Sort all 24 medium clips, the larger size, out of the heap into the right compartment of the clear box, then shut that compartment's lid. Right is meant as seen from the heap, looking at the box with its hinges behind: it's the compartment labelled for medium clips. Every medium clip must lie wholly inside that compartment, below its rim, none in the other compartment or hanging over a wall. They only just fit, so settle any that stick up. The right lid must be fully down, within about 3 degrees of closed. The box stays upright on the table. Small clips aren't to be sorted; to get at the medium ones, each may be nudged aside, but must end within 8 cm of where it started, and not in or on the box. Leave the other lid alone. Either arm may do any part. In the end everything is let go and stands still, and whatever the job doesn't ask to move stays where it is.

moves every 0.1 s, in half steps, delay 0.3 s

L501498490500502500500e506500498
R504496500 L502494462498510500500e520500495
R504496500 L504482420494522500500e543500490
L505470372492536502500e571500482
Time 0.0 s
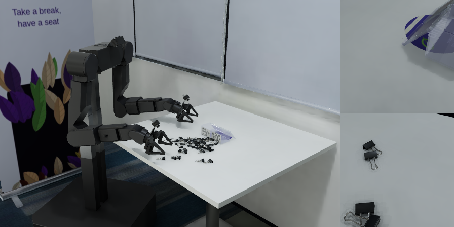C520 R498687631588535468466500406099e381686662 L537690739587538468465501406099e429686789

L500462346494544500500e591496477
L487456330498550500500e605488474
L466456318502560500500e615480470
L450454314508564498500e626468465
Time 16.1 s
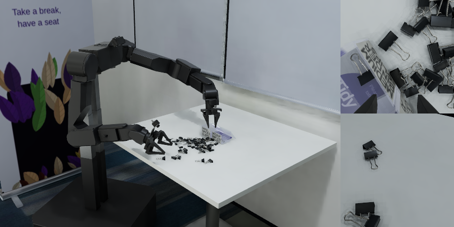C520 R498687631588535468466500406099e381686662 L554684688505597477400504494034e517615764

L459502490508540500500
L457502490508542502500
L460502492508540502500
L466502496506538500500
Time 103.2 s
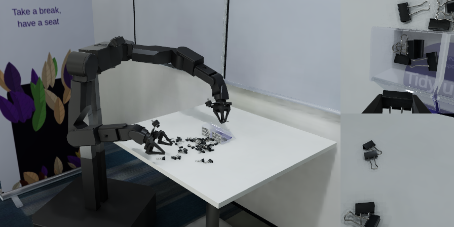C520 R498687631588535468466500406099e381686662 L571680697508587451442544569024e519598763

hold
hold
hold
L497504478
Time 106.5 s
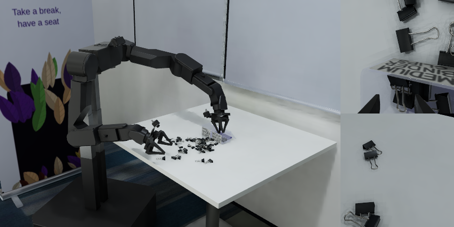C520 R498687631588535468466500406099e381686662 L567690688507589454442541570029e516605751

L455494478501472516500
L449504477499474518500
L453506487501472518500
L464502498503468516500
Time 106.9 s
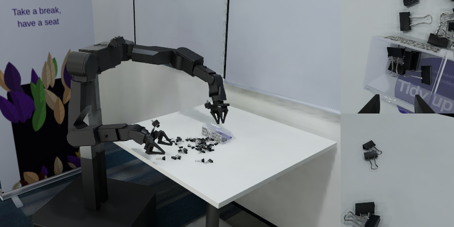C520 R498687631588535468466500406099e381686662 L564681692510590459426534557029e518600762

L466498496503468514500
L461500490503470514500
L457500488501472512500
L455500490501470512500
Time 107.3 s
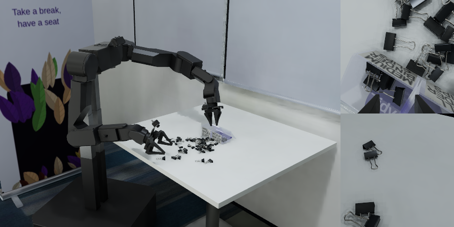C520 R498687631588535468466500406099e381686662 L557683692509593465410522537029e518606767

L454500493503470514500
L455500490503472512500
L455498486501470510500
L453498491501470510500
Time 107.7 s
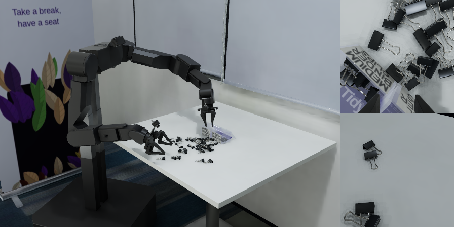C520 R498687631588535468466500406099e381686662 L551684691509595471402514516029e518610770

L451498491501470510500
L453496489501470510500
L455496488501474510500
L463494488500478508500
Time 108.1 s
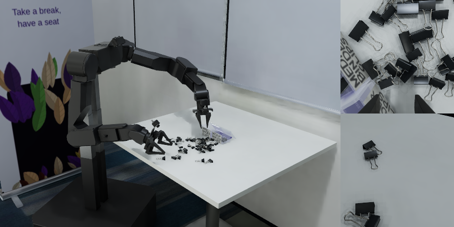C520 R498687631588535468466500406099e381686662 L543686691510597479401507486029e517616773

L469494488498482506500
L479492487498492502500
L479494487498494502500
L479494487498488504500
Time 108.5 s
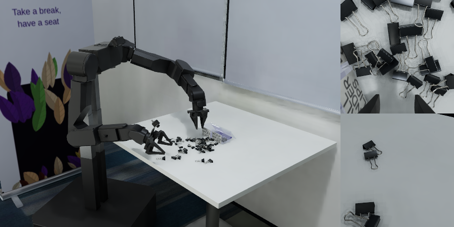C520 R498687631588535468466500406099e381686662 L539687692509598483405503469029e516619773

L473496485498488504500
L471496484498490504500
L475494483498492504500e503490486
L483492485e503488490
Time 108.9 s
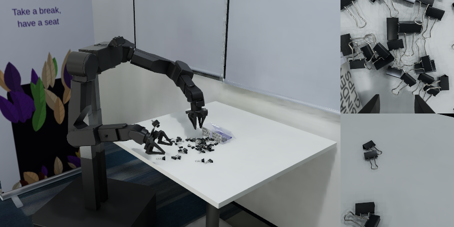C520 R498687631588535468466500406099e381686662 L537687692509599486409503459029e516620773

L494490492
L499486490
L501484490
L501486490
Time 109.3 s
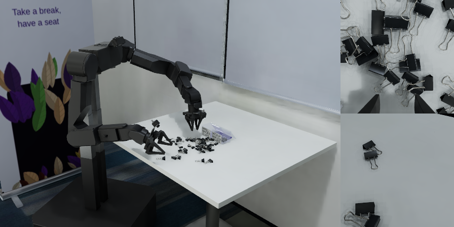C520 R498687631588535468466500406099e381686662 L532689691506599486412499453029e516621772

L501486490
L500488492
L498494494
hold
hold
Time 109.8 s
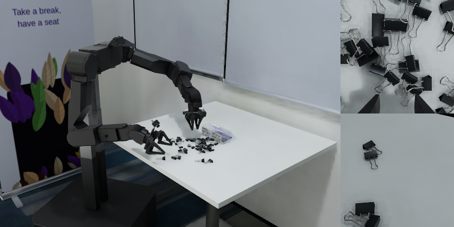C520 R498687631588535468466500406099e381686662 L532687690507599485411499454029e516620772

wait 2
L498506500500496500500
L494510498502492500500
L488516499502492502500
L484520497502494504500
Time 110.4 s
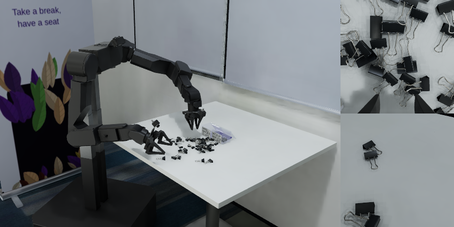C520 R498687631588535468466500406099e381686662 L533687690508599485412500453029e516620771

L484524499502492504500e499502488
L484528501502492504500e499502488
L486520505504498504500
L494508502
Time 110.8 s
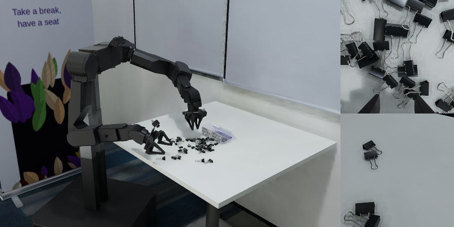C520 R498687631588535468466500406099e381686662 L532688689509599486415500447029e516621770

L496506504
L494506504
L496506504
L496506502
L498506502
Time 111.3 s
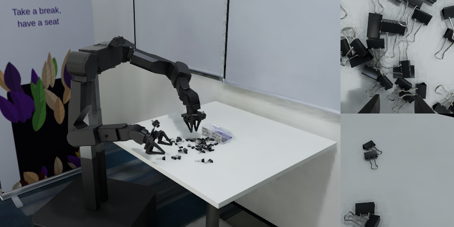C520 R498687631588535468466500406099e381686662 L531690689509599487416500446029e516621769

L498504502
hold
L503514490500494500476
L511524479500488502476
L505534480500492502490
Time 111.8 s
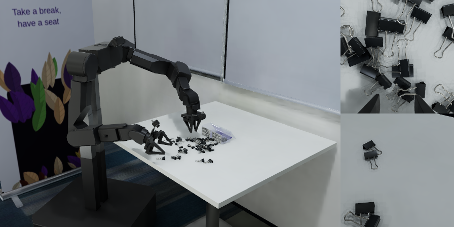C520 R498687631588535468466500406099e381686662 L531690689508599488416500446029e515621767

L504542492500494502506
L504528504502496502506
L504514506502498500505
hold
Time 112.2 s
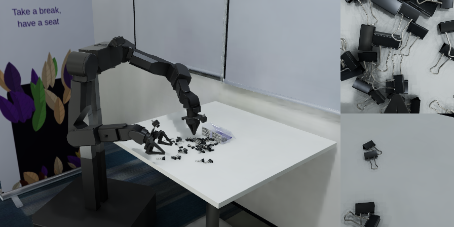C520 R498687631588535468466500406099e381686662 L531694685508599487418499443000e515623764

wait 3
L500508500
L500514500
L500518502
L500518502
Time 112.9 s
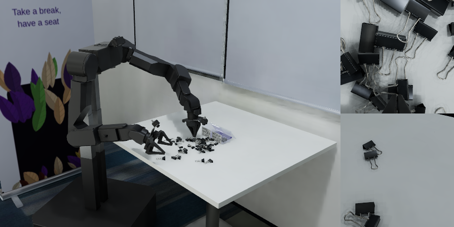C520 R498687631588535468466500406099e381686662 L532696686508599488419499442001e514624764

L494512498
L488506493
L485504489
L485506491
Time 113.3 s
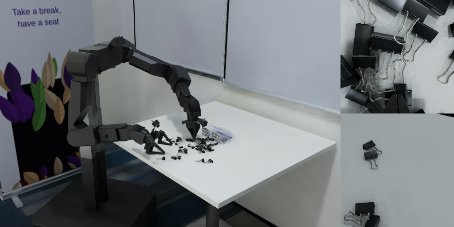C520 R498687631588535468466500406099e381686662 L531699685507599488419499442001e514626763

L486506493
L486506495
L484508495
L484510493
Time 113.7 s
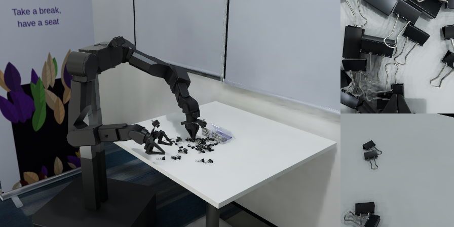C520 R498687631588535468466500406099e381686662 L530699684508599488419499441001e513626762

L484512495
L484512495
L484508493
L479502487
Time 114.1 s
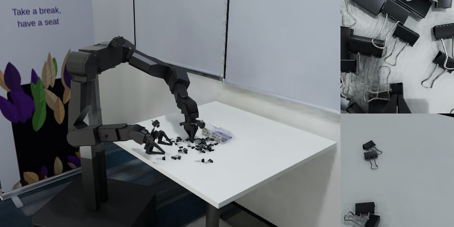C520 R498687631588535468466500406099e381686662 L528700683508599488419499441001e513627761

L475502483
L473504483
L481504491
L488504499
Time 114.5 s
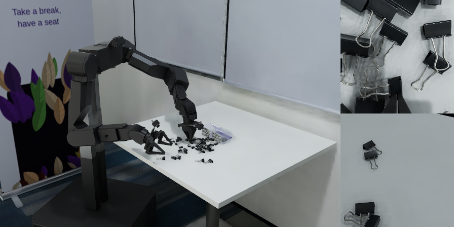C520 R498687631588535468466500406099e381686662 L525701681508599488419499441001e512628759

L494484504
L492464506
L513442523498502498529
L542428544498500498529
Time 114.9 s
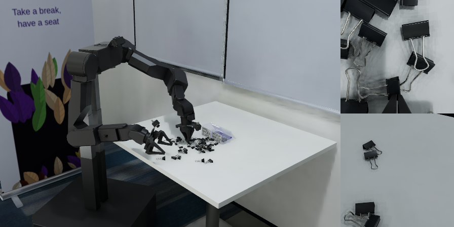C520 R498687631588535468466500406099e381686662 L523701679508599488419499441001e512628758

L551448545500496496516
L533472520e511468523
L512490505e506480508
L512490507
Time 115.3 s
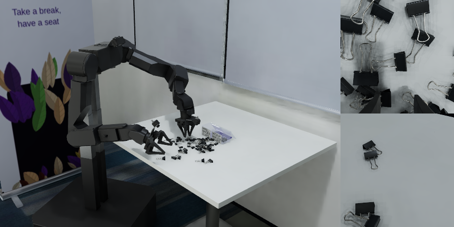C520 R498687631588535468466500406099e381686662 L524693685507599490418500442029e514624762

L519490511
L515492509
L515492509
L512490507
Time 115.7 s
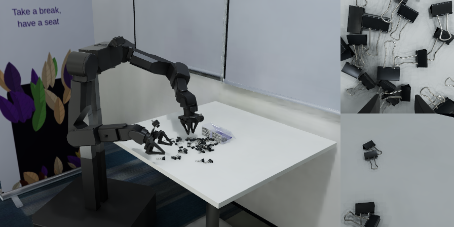C520 R498687631588535468466500406099e381686662 L527692687507599489418499442029e515621765

L510490505
L510492505
L508494504
L504498502
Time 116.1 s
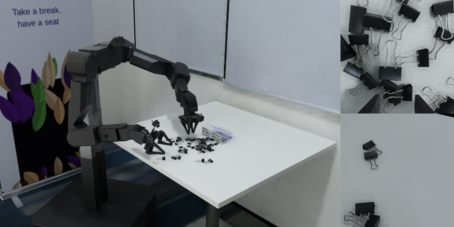C520 R498687631588535468466500406099e381686662 L527692687507599489418499442029e515621766

hold
hold
L504510502498502500500
L504520502
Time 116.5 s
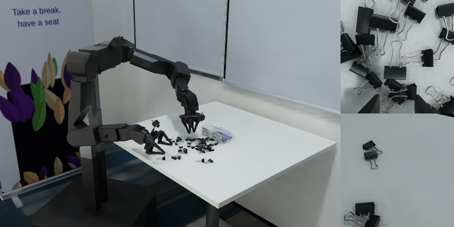C520 R498687631588535468466500406099e381686662 L528691688508599489419500442029e516621766

L502526506500502500500
L500528506
L496532508
L496532506
L496530502
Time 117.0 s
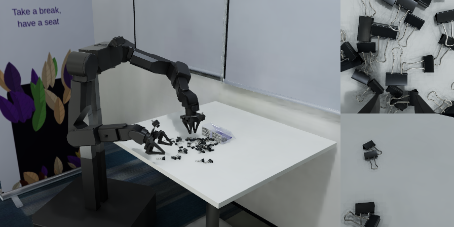C520 R498687631588535468466500406099e381686662 L530692687509599486417499444029e516621767

L496528500
L494528500
L492522500
L490514497
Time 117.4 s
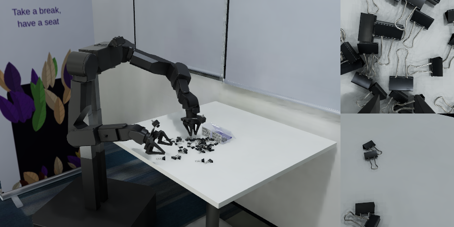C520 R498687631588535468466500406099e381686662 L531695688508599486418499443029e515622767

L490512495
L490512495
L490512495
L490512497
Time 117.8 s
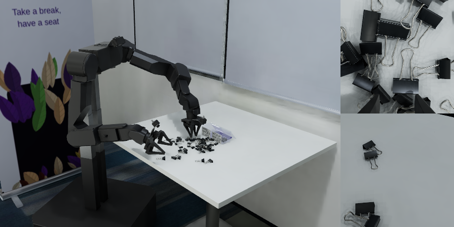C520 R498687631588535468466500406099e381686662 L531697689508599487418499443029e515623767

L492508496
L496506500
hold
hold
hold
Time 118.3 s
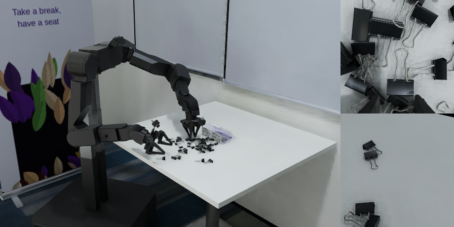C520 R498687631588535468466500406099e381686662 L530698688508599487418499443029e515624766

hold
hold
L498502498
L498504494502500502500
L498504494
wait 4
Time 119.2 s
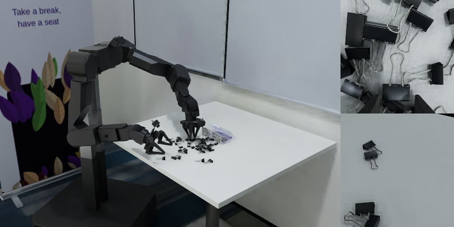C520 R498687631588535468466500406099e381686662 L529699687508599488417499444029e514624764

hold
L502506502
L504510500
L502512500
L498512498
L498510494
L496512496
